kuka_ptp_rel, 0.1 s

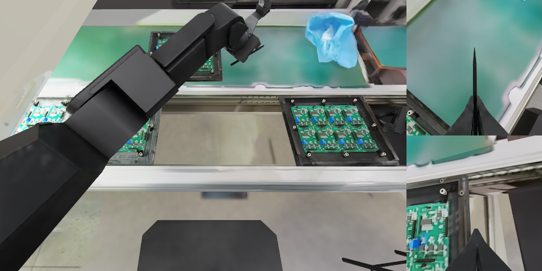R joints 2 49 -5 -86 -61 4 49, 532 -488 -6, 66 12 -74, -5 -98 -20, 0. L joints 56 1 -50 60 37 -11 -58, 710 -107 83, 45 -49 -75, -79 -60 -8, 4. Torso joints 120. Base. Camera 220 24 431, 50 0 -86, 0 -100 0

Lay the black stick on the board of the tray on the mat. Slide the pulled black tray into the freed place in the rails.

R: PTP_REL {A1 0.13, A2 -1.06, A3 0.65, A4 -2.25, A5 1.47, A6 -2.15, A7 0.25}
L: PTP_REL {A1 -1.10, A2 -0.73, A3 0.87, A4 2.29, A5 -1.04, A6 3.58, A7 -0.62}
L: GRIP(0.0)
